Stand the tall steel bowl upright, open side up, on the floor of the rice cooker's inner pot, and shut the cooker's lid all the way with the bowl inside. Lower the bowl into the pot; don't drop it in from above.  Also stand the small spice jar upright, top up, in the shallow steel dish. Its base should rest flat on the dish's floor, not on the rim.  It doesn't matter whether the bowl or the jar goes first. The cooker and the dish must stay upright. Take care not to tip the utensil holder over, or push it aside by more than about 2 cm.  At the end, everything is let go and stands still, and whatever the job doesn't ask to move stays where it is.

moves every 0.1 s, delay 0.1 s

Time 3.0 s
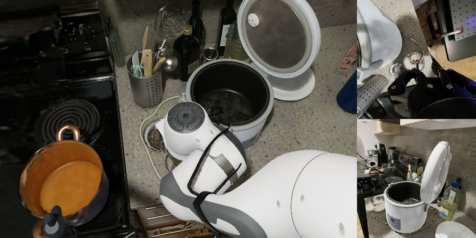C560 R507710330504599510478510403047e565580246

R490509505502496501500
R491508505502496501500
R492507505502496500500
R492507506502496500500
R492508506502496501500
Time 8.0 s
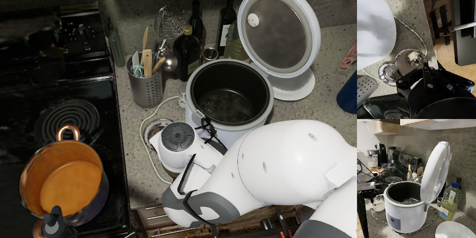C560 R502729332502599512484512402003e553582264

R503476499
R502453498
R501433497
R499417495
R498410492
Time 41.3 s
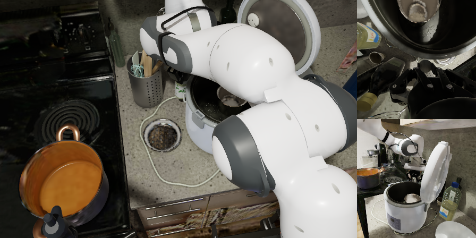C560 R505705408502600496450497414040e540602302

R501494497500497501490
R501494498
R500494498
R500494498
R500494498
R500494498
R500494498
R501494498
R501495498
R502496498
R502498497
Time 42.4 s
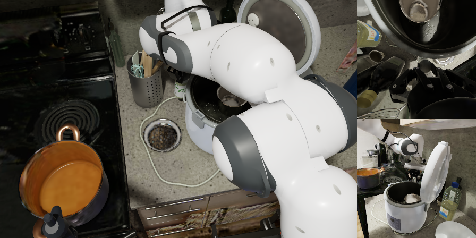C560 R505704408502600496452498412040e540602301

R502499497
R502499497
R502499497
R503499497
R503499497
R502499498
R501499498
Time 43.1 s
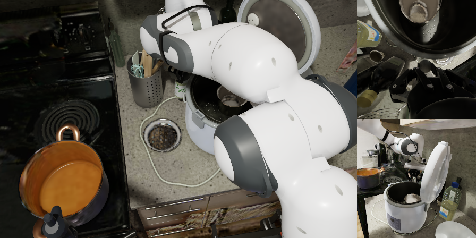C560 R505703408501600496452497412040e540601301

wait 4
R497498492
R493495484
R486494473
R481492463
R482494467
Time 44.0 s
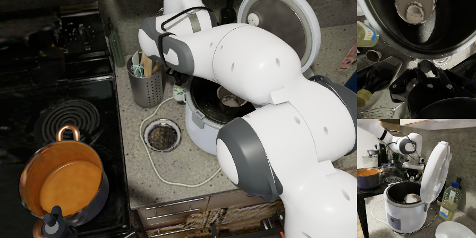C560 R502702402501600494454496412040e541599298

R480498465
R480503465502503500490
R482506469502503500490
R482512468503503500490
R482515467505503499490
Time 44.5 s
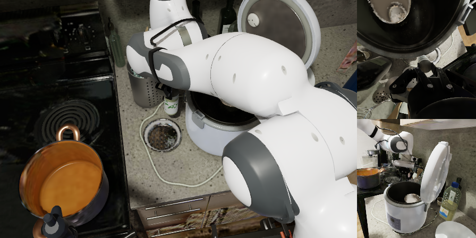C560 R496702389502600493454494411040e541594291

R485515471505503499490
R485518469505503499490
R486519470505503499490
R488519474505503499490
R491521482504503500490
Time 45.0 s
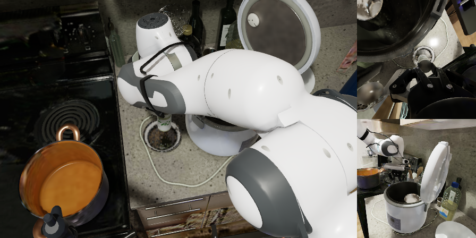C560 R490709376504600495454498411040e541591286

R494521491504503501490
R497519499504503501490
R498516503503503501490
R497514505503503501490
R495513507503503501490
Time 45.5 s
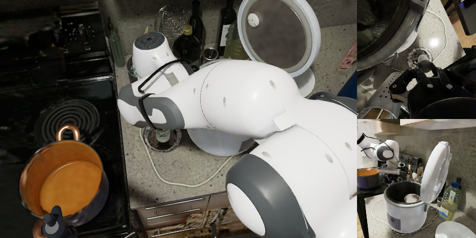C560 R489715371505600497454499411040e541591285

R495514508503503501490
R494513509503503501490
R494514509502503501490
R494515510502503500490
R494514510502503501490
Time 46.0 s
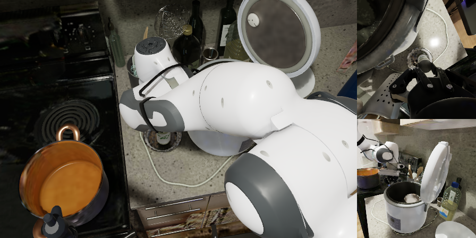C560 R489718370505600497454499411040e540591285

R494511510503503501490
R493509510503503501490
R494507510502503501490
R494506509502503501490
R494505509502503501490
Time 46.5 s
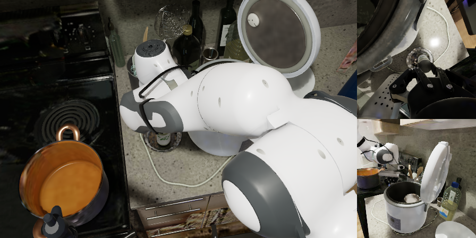C560 R489720370505600497454499411040e540592286

R494505509502503501490
R494505509502503501490
R494505509502503501490
R494505509502503501490
R495505509502502500490
R496505507
R497503506
R497501505
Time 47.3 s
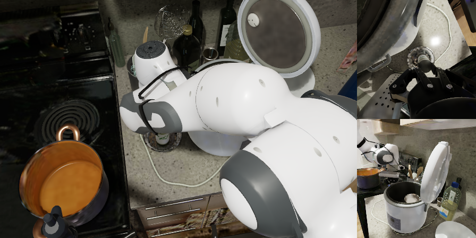C560 R488721372504600498452500412040e539592287

R498500505
R498499505
R498499504
R498499504
R498500504
R499500504
R499500504
R499500504
R499500504
R499500504
R499500504
R499500503
R500500502
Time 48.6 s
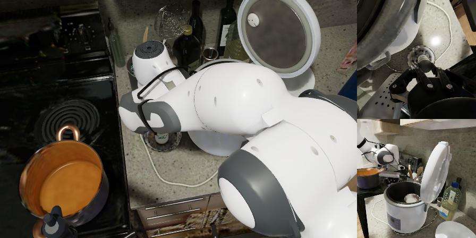C560 R488721372504600499452501412040e539593287

hold
hold
hold
hold
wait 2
R500499499500500500532
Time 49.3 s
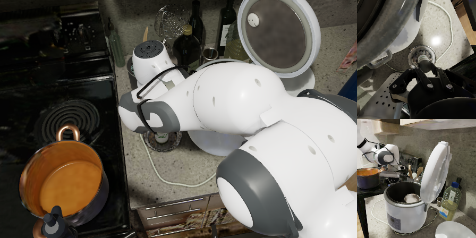C560 R488721373504600499452501412040e538593287

R500499499500500500532
R501499499500500500532
R501499499500500500524
R501500499500500500515
R501500499500500500505
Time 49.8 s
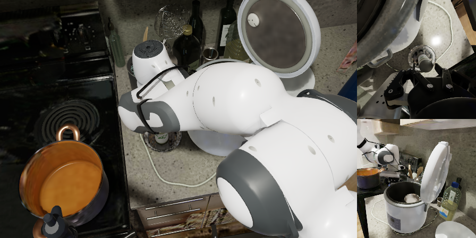C560 R488721373504600499452501412069e538593287

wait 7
R500488497
R500476496
R497458492501501502500
R494443487501502504500
R495433481504503508500
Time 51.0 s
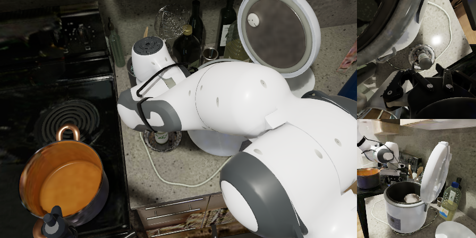C560 R486714374503600501452503413072e541590283

R498429475506505512500
R517432472507505515500
R533436471508506517500
R550444476508505517505
R562450479507504516505
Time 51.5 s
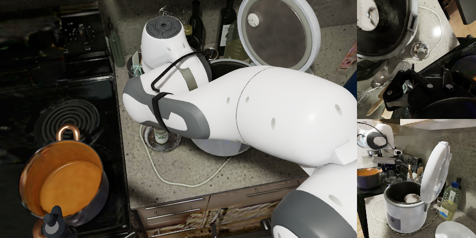C560 R489691371491599511446505416072e552583269

R560459482506502513500
R553467484505501512500
R544472486505501511500
R527482488504500508500
R527482491504500508500
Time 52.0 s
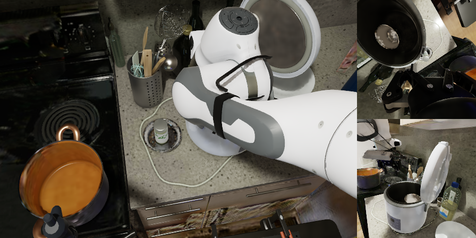C560 R512676367480596519441504419077e569580250

R528481492505500509500
R535478494505500510500
R528482495505500509500
R529480494505500509500
R530479493505500510500
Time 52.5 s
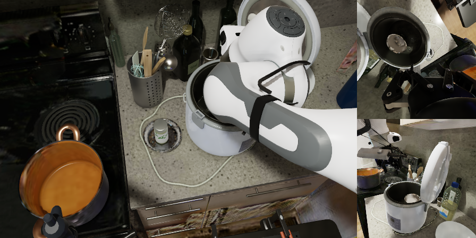C560 R523670367474594524439503421077e575582241

R534476493506500510500
R527481493505500509500
R528480492505500509500
R529479492505500509500
R534476493505500510500
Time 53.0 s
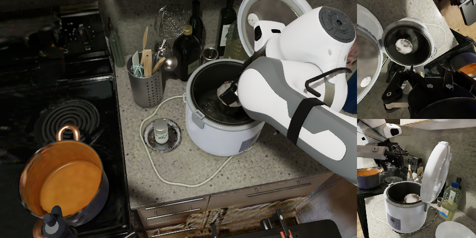C560 R536663367467589531436503423077e582585232

R526480492504499508500
R527479491504499508505
R528478492504499508505
R533476493504499508500
R526480493503498507500
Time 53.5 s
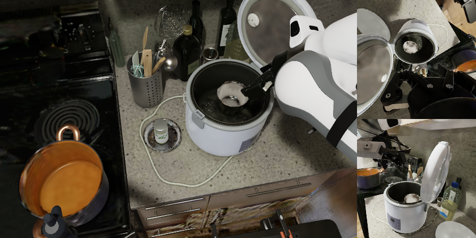C560 R548657367462585536433502425082e586588225

R528478495504498508500
R529476497504499508500
R535474499505499508500
R527478499504498507500
R529477501504498508500
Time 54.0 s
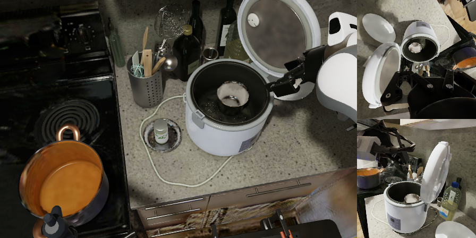C560 R562650366457580541431501427082e591591220

R530477503505499508500
R536475505506499509500
R527479504505499508500
R528480507505499509500
R529481511506499510500
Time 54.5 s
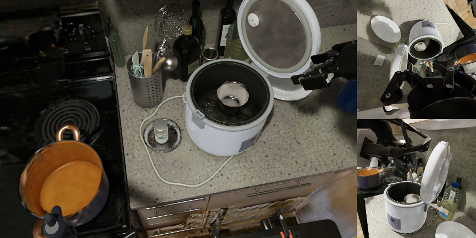C560 R574646367453575546429499429082e593593218

R534480515508499511500
R525483512507499509500
R526485517507499509505
R525487521507499508505
R527488525507499509500
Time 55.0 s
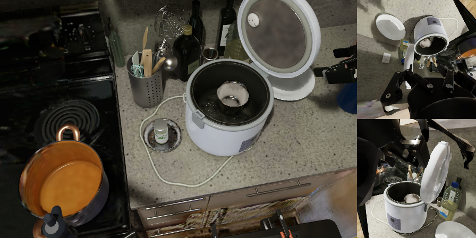C560 R587643372447566553427496431087e599595220

R524489523506499507500
R517494525505499505500
R510496526505499503500
R506498526505499503500
R505498525505500502500
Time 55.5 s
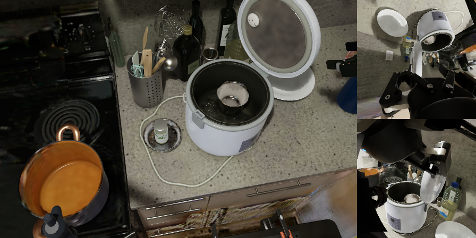C560 R594643378442560555428493432087e604596225

R505498522504500501500
R505495518504500501500
R502495515504500500500
R501495515504500500500
R499497514504500500500
